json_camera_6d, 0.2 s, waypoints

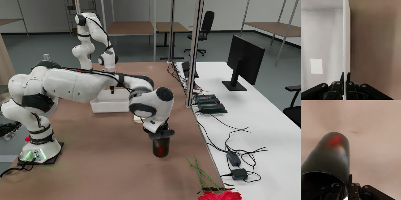R 19 179 1023, -11 58 81, -97 10 -20, 11. L -341 -72 1739, 1 92 40, -7 -40 91, 4. Camera 886, 0 -87 -50
{"right": {"position": [0.019, 0.179, 1.023], "rotation": [0.201, 0.809, -0.553, -0.974, 0.102, -0.205], "gripper": 0.011}, "left": {"position": [-0.341, -0.072, 1.739], "rotation": [-0.998, 0.034, -0.061, -0.070, -0.400, 0.914], "gripper": 0.004}}

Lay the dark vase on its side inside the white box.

{"right": {"position": [-0.001, 0.155, 1.044], "rotation": [0.307, 0.792, -0.528, -0.941, 0.169, -0.294], "gripper": 0.000}, "left": {"position": [-0.341, -0.071, 1.742], "rotation": [-0.997, 0.039, -0.069, -0.079, -0.402, 0.912], "gripper": 0.000}}
